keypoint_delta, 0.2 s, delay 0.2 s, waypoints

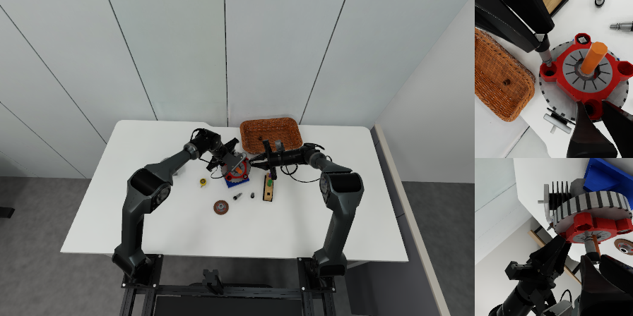R 81 850 505, -88 46 13, 27 70 -66, 16. L -23 868 523, 27 94 22, -68 35 -65, 24. Camera 1014, 1 85 52, 100 -2 0

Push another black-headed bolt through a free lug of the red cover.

R498504508504511487495489509 L501499499514492517482509486
